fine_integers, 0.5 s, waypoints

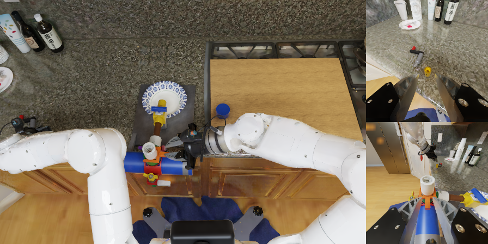R 347 103 202, 7 86 -50, 100 -7 1, 23. L 487 634 96, 62 33 -71, 47 -88 0, 38. Camera -12 0 1031, 49 6 -87, 0 -100 -7
34702,10278,20154,-16484,-15399,-9579,2313,48719,63353,9573,-26601,-6722,-11007,3815

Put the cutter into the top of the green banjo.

34711,10280,20164,-16481,-15400,-9573,2315,51062,64343,5629,-26565,-6653,-11133,3870
